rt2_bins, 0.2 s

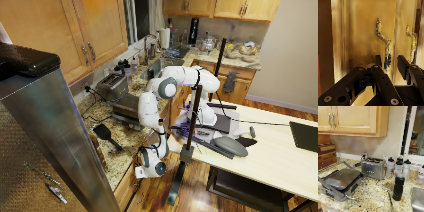R 276 478 -124, 58 -17 -80, -81 -1 -59, 28. Camera -88 961 964, 29 -71 -64, -92 -38 0

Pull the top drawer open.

0 128 128 128 128 128 128 173
